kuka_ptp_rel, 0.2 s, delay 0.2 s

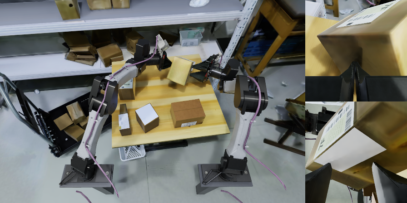R joints -7 128 73 58 -71 89, 485 -198 155, 44 90 1, 6 -2 -100, 61. L joints -26 142 121 6 49 5, 530 -90 155, 24 -95 -18, -96 -26 10, 0. Camera -169 15 849, 55 0 -84, 0 -100 0

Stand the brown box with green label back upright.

R: PTP_REL {A1 1.31, A2 -1.71, A3 0.06, A4 -5.16, A5 -0.32, A6 -11.24}
R: GRIP(60.6)
L: PTP_REL {A1 0.70, A2 2.04, A3 1.73, A4 -6.57, A5 3.46, A6 6.04}
